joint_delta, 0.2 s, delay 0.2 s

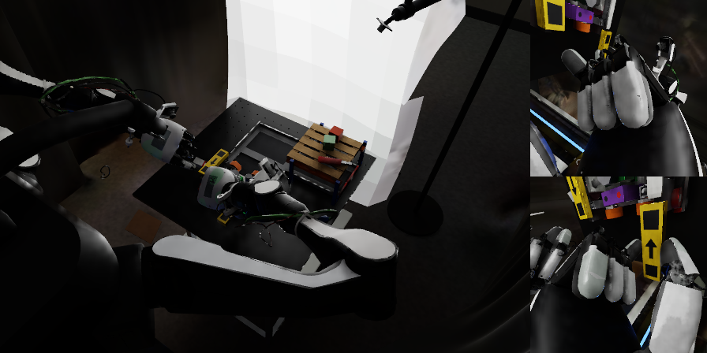R joints -27 -49 33 -101 20 -19, 297 -51 78, 0 2 -100, -2 -100 -2, 24, tips 37 95 69, 38 46 74, 23 74 6, 39 72 -7, 54 70 -19. L joints 37 -36 44 73 -49 42, 324 117 113, -10 -17 -98, -2 -98 18, 32, tips 35 -103 74, 36 -45 77, 19 -74 13, 34 -73 -1, 49 -73 -14. Camera -164 -429 899, 55 34 -77, 53 -85 0

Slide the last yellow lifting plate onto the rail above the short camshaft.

R507491519490513511476t500500500i500500500 L500500500500500500505t500501500i500499500l500500500
